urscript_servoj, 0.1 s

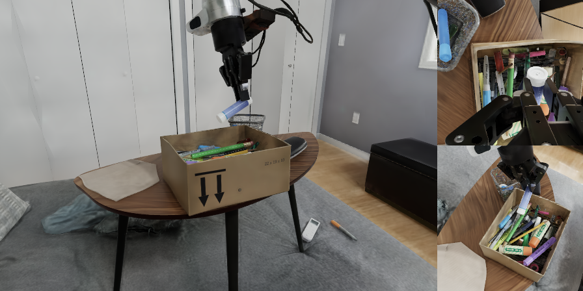R joints 15 39 3 -53 1 72 -64, 611 190 194, -30 -6 -95, -95 14 29, 19. Camera 36 595 309, 82 -48 -32, -52 -86 -4
servoj([0.2613, 0.6720, 0.0446, -0.9253, 0.0092, 1.2605, -1.1147])
rq_move(199)

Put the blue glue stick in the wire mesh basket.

servoj([0.2843, 0.5905, 0.0228, -1.0317, -0.0952, 1.4102, -1.1857])
rq_move(255)
